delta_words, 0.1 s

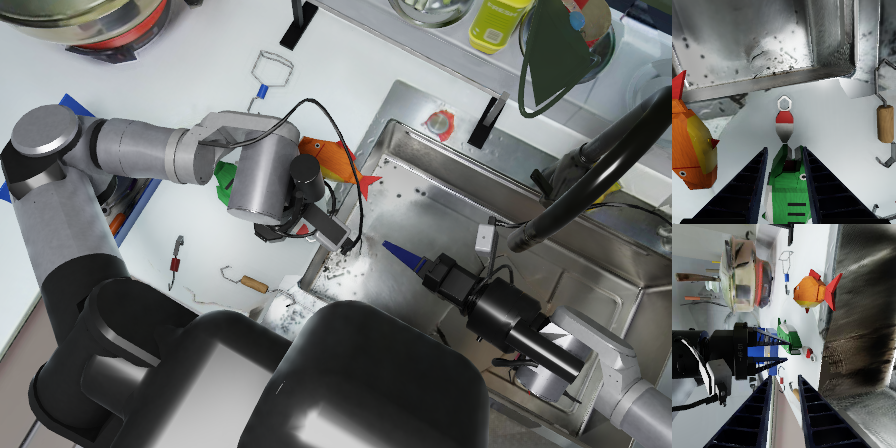R 86 900 141, -74 28 61, 31 95 -6, 28. L -73 954 195, 8 100 -5, -59 1 -81, 37. Camera 1203, 0 98 19, 100 0 0

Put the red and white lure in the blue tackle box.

R right 0 tipaway 0 open 1 L right 2 down 3 away 1 cw 1 open 1
